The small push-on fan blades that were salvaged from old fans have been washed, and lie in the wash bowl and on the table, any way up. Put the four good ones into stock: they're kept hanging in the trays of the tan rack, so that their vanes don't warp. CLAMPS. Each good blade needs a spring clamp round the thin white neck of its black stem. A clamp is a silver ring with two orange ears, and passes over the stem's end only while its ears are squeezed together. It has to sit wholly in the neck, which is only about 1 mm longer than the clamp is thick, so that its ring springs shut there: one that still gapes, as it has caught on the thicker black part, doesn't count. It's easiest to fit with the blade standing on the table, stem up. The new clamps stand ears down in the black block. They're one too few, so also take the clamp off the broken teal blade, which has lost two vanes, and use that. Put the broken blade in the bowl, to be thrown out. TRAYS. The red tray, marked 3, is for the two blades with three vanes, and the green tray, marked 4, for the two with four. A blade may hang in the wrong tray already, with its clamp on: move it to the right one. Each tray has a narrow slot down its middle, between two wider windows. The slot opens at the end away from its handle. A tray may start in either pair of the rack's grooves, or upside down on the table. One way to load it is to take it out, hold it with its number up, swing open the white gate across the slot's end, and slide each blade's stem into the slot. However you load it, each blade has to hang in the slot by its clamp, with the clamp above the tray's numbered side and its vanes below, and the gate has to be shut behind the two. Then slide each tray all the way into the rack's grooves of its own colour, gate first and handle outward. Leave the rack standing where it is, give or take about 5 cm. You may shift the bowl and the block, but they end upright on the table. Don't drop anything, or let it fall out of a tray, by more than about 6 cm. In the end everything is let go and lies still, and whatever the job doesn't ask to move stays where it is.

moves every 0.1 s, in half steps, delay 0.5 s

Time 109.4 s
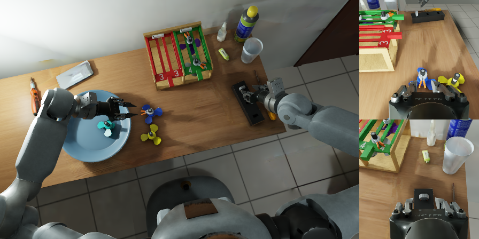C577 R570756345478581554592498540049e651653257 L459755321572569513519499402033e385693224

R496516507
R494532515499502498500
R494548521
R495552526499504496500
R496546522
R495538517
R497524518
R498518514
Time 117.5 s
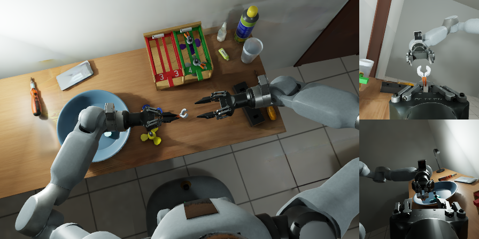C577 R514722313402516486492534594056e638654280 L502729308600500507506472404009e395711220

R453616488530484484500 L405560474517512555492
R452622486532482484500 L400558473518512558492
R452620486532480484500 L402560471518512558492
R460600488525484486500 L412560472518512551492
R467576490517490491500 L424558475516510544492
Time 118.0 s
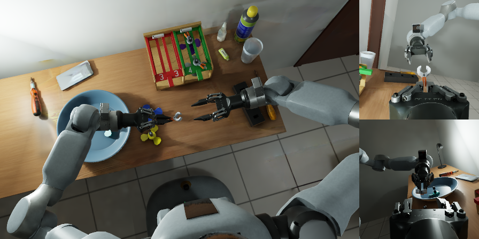C577 R510733312404523482487522597056e632655286 L491738305598521503507480402009e390704219

R485540495510496495500 L460542486510506524492
R495512496 L493524496503502505492
R502500501 L502514501
Re493494504 L502506501
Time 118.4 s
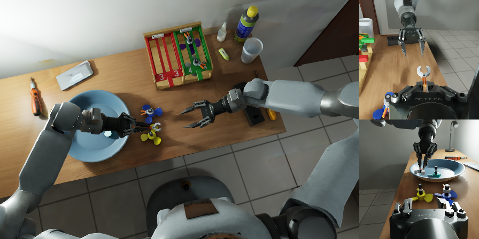C577 R500756309410538477476503597056e620660297 L469752300581558501504495400009e383693216

Re493494504
hold
hold
hold
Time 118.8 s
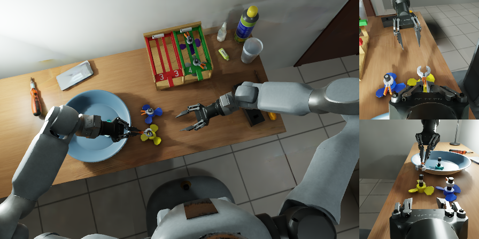C577 R498762309412541477475499597056e616662300 L464758298575566501502500400009e381689213

hold
hold
hold
hold
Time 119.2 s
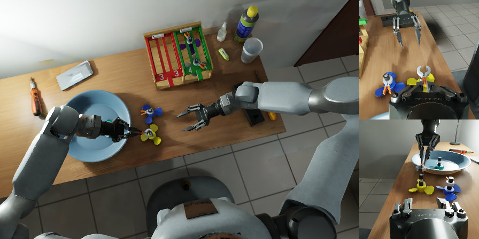C577 R499762309412541477475499597056e615661300 L465758298575566501502500400009e382690214

L499504502
L499510504
L499512504
L499512502
L500514500
L500512500
L499512498
L499514498e498492506
L499512498e496490505
L496508499
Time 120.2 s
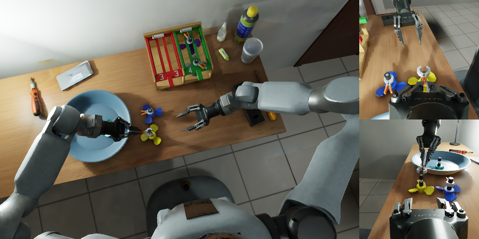C577 R499762309412541477475499597056e615661300 L465760299575566502502500400009e382690214

L498508501
L498512499
L498512499
L498512499
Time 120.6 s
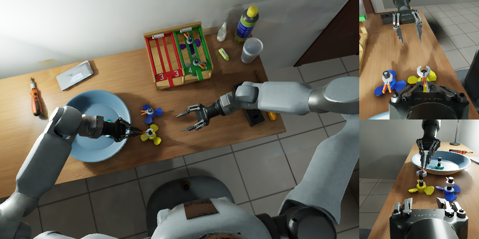C577 R499762309412541477475499597056e615661300 L465763299575566501502500400009e382690215

L500512500
L501514498
L499516498
L499516498
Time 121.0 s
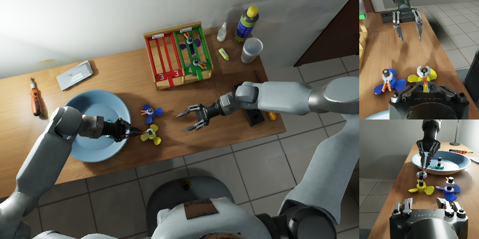C577 R499762309412541477475499597056e615661300 L465764299575566501502500400009e382690215

L499514498
L499510498
L498506499
hold
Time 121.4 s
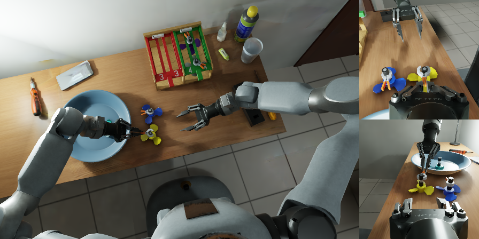C577 R499762309412541477475499597056e615661300 L465766299575566501502500400009e382691215

hold
hold
L499504498
L499504498
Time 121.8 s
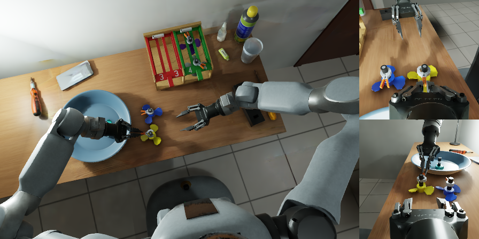C577 R499762309412541477475499597056e615661300 L465768299575566501502500400009e383692215

L500504500
hold
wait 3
L500500500
L500498500
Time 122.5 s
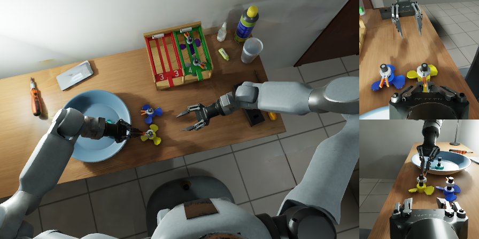C577 R499762309412541477475499597056e615661300 L465768299575566501502500400009e383692216

hold
hold
hold
hold
L500498500
L500496500
hold
hold
hold
hold
L500498500500500500526
L500500500500500500526
L500500500500500500521
L500500500500500500506
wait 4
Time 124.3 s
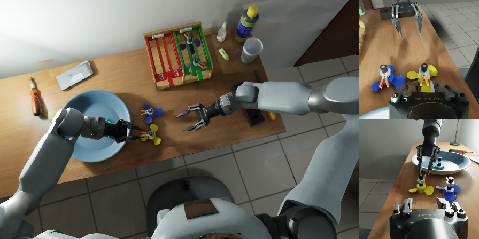C577 R499762309412541477475499597056e616661300 L465768299575566501502500400033e383692215

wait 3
R534502499500518500500 L490476499
R568504497500536500500 L482454499
R608510488496552499500 L478432512502498501534
R617506485496560501500 L482422518500498500534
R601504484498552501500 L513438556502494499524
R575502485498538501500 L540462589502490499507
R536500490498520501500 L560474601501488496500
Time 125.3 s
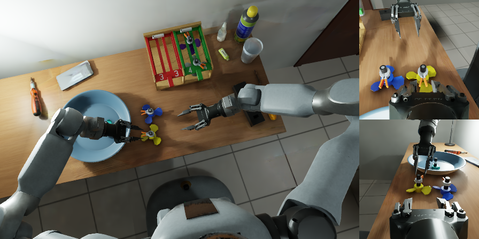C577 R505762310410542489487498599056e623660294 L463764299575566501502499400034e382690215

R512502493498506499500 L553476603501486498500
Re493492510 L551478603501486498500
Re492490512 L554478601501488498500
L554478601501488498500
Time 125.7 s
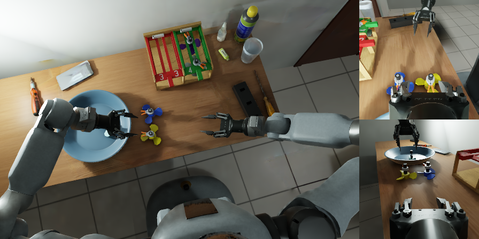C577 R525763309411541522523498597056e640659277 L465751309575566504506500400067e383689220

L553478603501486496500
L540484585499488498500
L529490565498490499500
L512496537
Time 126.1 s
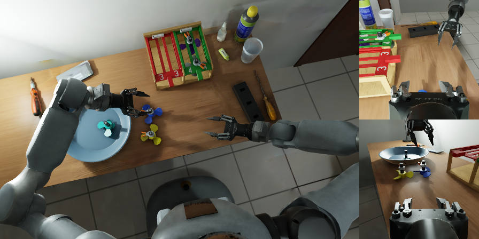C577 R526763308412541524526499597056e643659274 L477746330576564512516499401067e391695236

L503502511
L498506501
L498504499
hold
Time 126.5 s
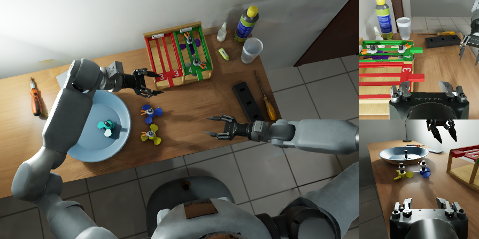C577 R526763308412542524526499597056e643658274 L486741347576563518524499403067e398697248

hold
hold
hold
L510518503
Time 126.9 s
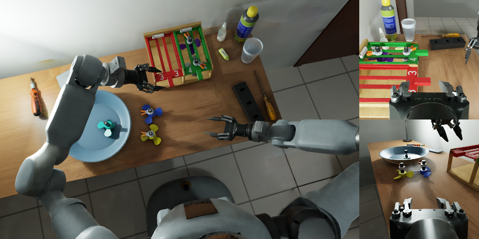C577 R526763308412542524526499597056e643658274 L487741348576563518524499403067e400698251

L519536508500502500500
L527544506
L527538506
L524524505
L520516504
L510508503500500500460
L504504499500500500460
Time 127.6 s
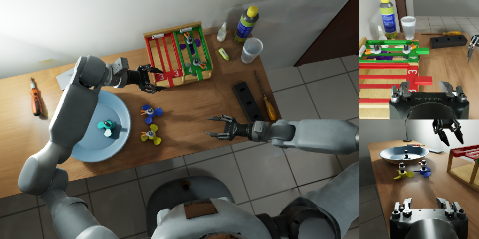C577 R526763308412541524526499597056e642658274 L489747350576563518524499403067e402699252

L502502499500500500460
L502500499500502500460
L502500499500502500460
L502500501500500500460
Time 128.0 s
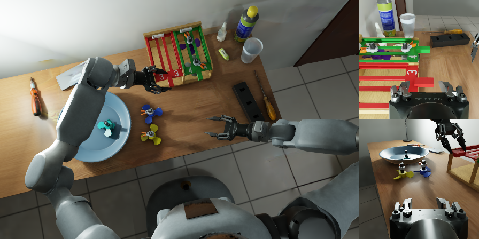C577 R526763308412541524526499597056e642658274 L493750350576563518524499403057e404701253

L507500475
L514500452
L520500425
L524500413
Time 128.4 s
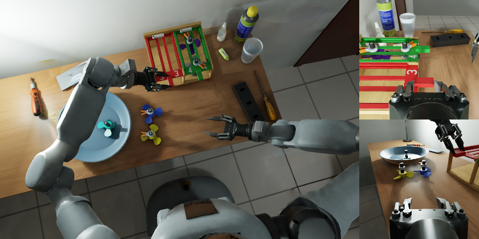C577 R526763308412541524526499597056e642658274 L493750350575563518523499403045e404701252

L526498405
L526498405
L526496405
L527496408
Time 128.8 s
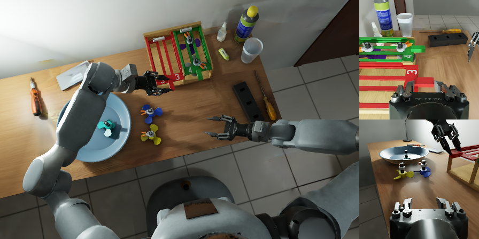C577 R526763308412541524526499597056e642658274 L495751343575563519525500403045e401702247

L527496408
L527494408
L525492409
L526492412
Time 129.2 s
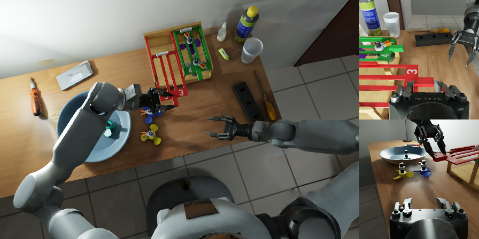C577 R526763308412541524526499597056e642658274 L499751325575564519525499403045e395704235

L521492427
L519492443
L510492472
L505494491e492488498
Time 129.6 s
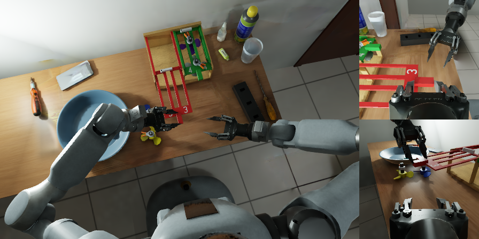C577 R526763308412541524526499597056e642658274 L503751307575564518524499403045e391704224

L499496502e493488502
hold
hold
L499496502
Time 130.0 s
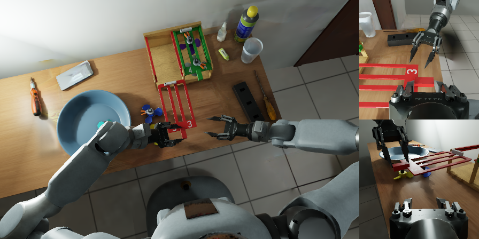C577 R526763308412541524526499597056e642658274 L506751296575563517523499403045e388702217

L499496502
hold
hold
hold
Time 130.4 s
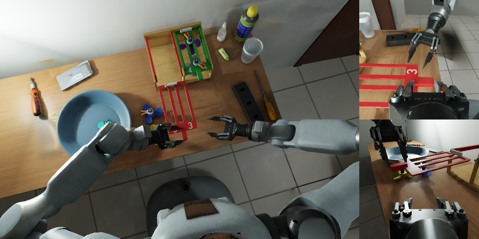C577 R526763308412541524526499597056e642658274 L506751296575563518524499403045e388701217

hold
L488502469500506500490
L478506439498510499490
L470512410496512501490
L468512397498514501490
R472480502501484490460 L465512392498516501490
R447458503502470480460 L466512390496516501490
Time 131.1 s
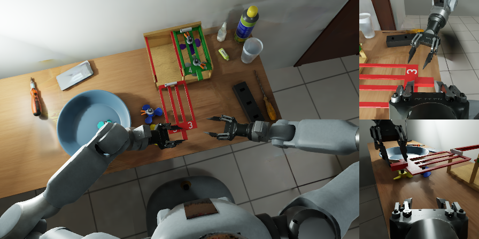C577 R526763308412541524526499597056e642658274 L505750294576563517522500402045e386698215

R415426512506456473460 L472510410496514501490
R405420512506448466475 L480508427496510499490
R397412516508444467488 L490506462
R401416519508446465500 L496504484
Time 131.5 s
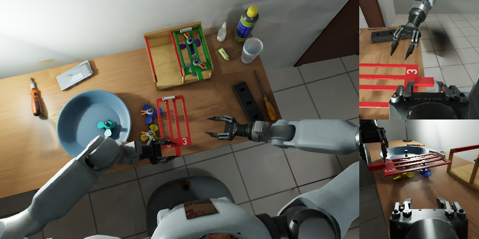C577 R525764307413545520522500598045e640655277 L498753275577564509513498401045e380687204

R411446518507456471500
R417472511506466479500
R449506502503484488500
R467520499
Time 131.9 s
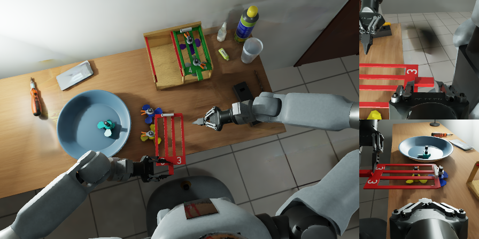C577 R508749308424564491487497599000e626641289 L493754262577564502506497400045e377676197

R490522497
R496508499
hold
Re506510500
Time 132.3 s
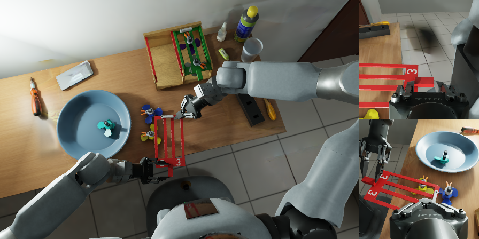C577 R492742309439576477463497593000e605631300 L493754261577564502506497400045e377675197

Re506510500
hold
hold
hold
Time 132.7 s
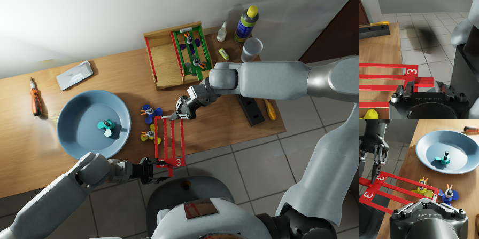C577 R491745309439576477463498593000e601631302 L493754261577563502506496400045e377675197

R501518504
R500532508
R498542508
R499542504
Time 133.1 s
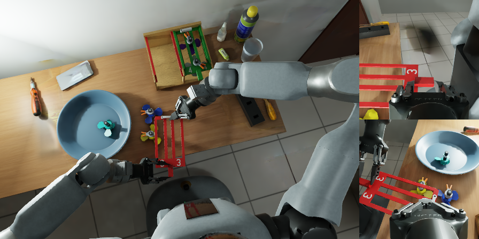C577 R490745309439576477463498593000e601633303 L493754261577563502506496400045e377675197

R502528515
R504512528
R499502539
R493502538
R482500534
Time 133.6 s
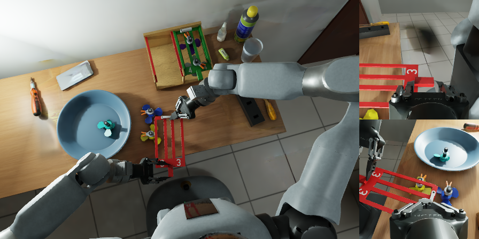C577 R490751310439576477463498593000e600636304 L493754261577563502506496400045e377675197

R474500530
R471498521
R471498514
R475500507
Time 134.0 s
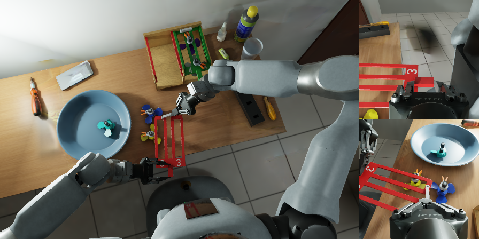C577 R491753317439576477463498593000e597638306 L493754261577563502506496400045e377675197

R480500505
R489500501
R494500498e502510501
R503480497e514498496
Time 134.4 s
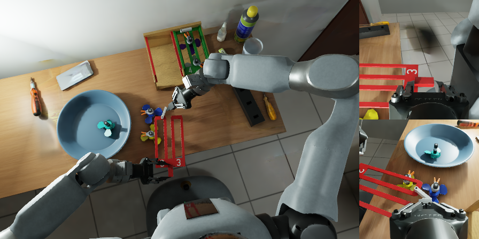C577 R486753321439576477463498593000e593639307 L493754261577563502506496400045e377675197

R507460496
R507452498
R505454497
R503474497
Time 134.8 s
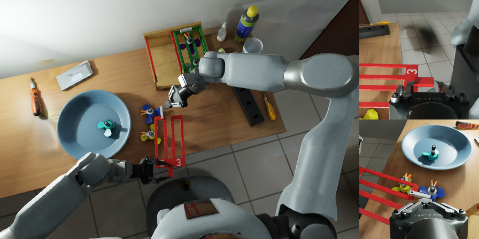C577 R483753322439576477463498593000e592639307 L493754261577563502506496400045e377675197

R500490500
R499498496
hold
hold
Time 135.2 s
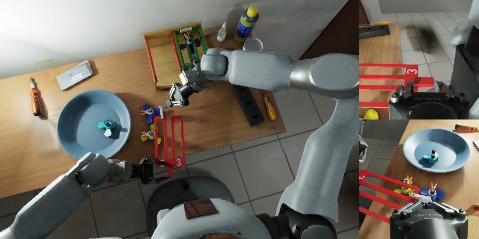C577 R485746322439576477463498593000e595637306 L493754261577563502506496400045e377675197

hold
hold
hold
hold
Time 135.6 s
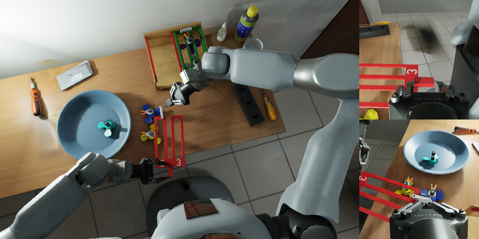C577 R485745322439576477463498593000e596636305 L493754261577563502506496400045e377674196

hold
R513480506 L486478477
R526460512 L473454457
R538442520 L453462428
R544434521 L442478406
R538444520 L437510394
R529456515 L443528398
R517480505 L458558425
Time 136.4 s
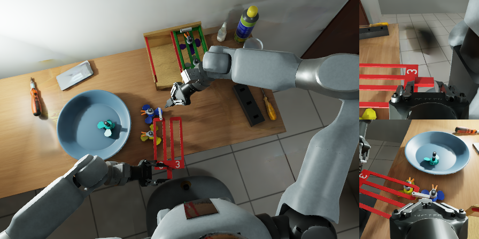C577 R488741322439576477463498593000e598634304 L490750257577563502506496400045e377663193

R506496502 L470582454e488522526
R503504497 L485580481e482552526
R502504499 L489570495
R502504499 L494552505
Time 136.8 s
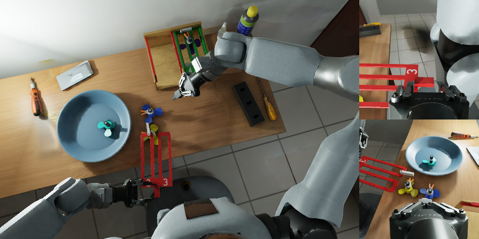C577 R495729326439576477463498593000e604629300 L479749237578563502505498400045e379638188

L495540503
L496522501
L498510501
L498504501
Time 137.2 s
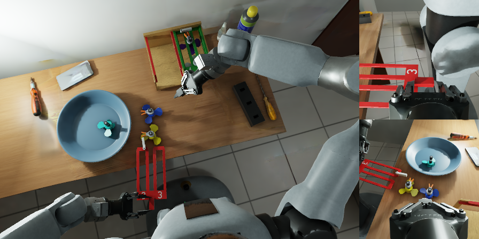C577 R495728326439576477463498593000e605628299 L475764231578563502505496400045e378640191

hold
hold
hold
hold
